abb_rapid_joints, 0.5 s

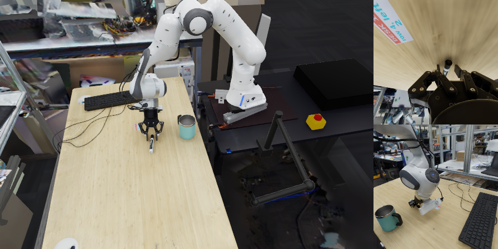R joints 1 43 1 -120 80 142 -154, 516 118 15, 8 62 -78, -99 16 3, 46. Camera 504 1049 1050, -13 -69 -71, -98 19 0
MoveAbsJ [0.9,43.1,1.3,-119.6,79.5,141.6,-153.7], vmax, fine, tool0;
g_MoveTo 46.4;

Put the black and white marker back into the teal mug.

MoveAbsJ [0.3,43.2,2.3,-119.7,80.5,143.0,-155.3], vmax, fine, tool0;
g_MoveTo 45.9;
